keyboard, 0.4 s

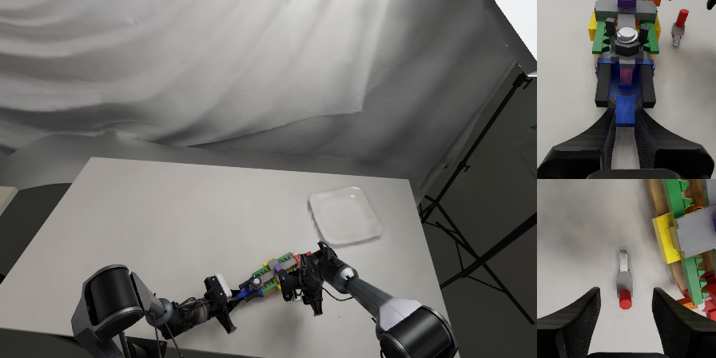R 132 851 278, -5 100 4, -19 -4 98, 49. L -66 887 268, 69 58 43, 52 0 -85, 18. Camera 919, 2 77 64, 100 -3 0

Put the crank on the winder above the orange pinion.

R> d5 f9 s1 k1 q2 l1 L> x15
